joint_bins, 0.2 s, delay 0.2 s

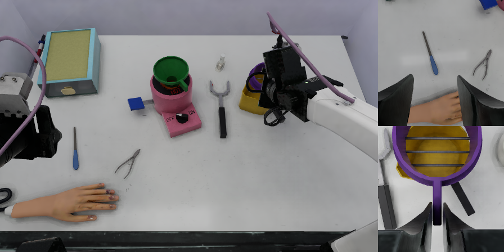R joints 20 96 67 -22 21 23, 404 -207 125, 70 -12 -70, -17 -99 0, 10. L joints 7 46 51 -42 10 8, 248 319 219, 81 -6 -58, -8 -100 -1, 55. Camera -35 16 727, 51 -1 -86, -1 -100 1

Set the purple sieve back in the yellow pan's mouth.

128 129 127 130 128 128 0 128 128 128 128 128 128 150
